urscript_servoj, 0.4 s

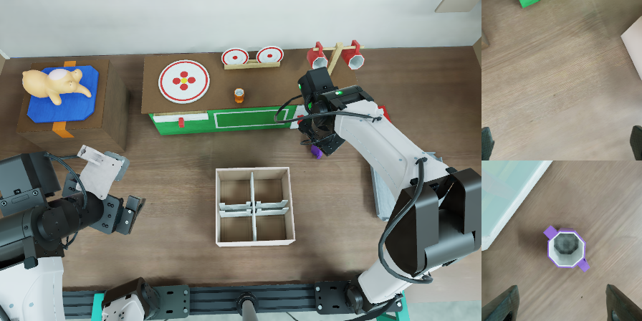R joints 15 107 82 -56 15 64, 377 -191 111, 20 -21 -96, -76 -64 -2, 54. L joints 18 57 62 -72 20 39, 213 263 229, 45 -19 -87, -39 -92 0, 92. Camera 68 28 791, 35 -1 -94, -3 -100 0
servoj([0.2629, 1.8601, 1.4245, -0.9819, 0.2569, 1.1182]) # right
rq_move(108) # right
servoj([0.3180, 0.9966, 1.0762, -1.2557, 0.3454, 0.6727]) # left
rq_move(4) # left

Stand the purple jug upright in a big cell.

servoj([0.2553, 1.8693, 1.4152, -0.9740, 0.2824, 1.1255]) # right
rq_move(107) # right
rq_move(3) # left
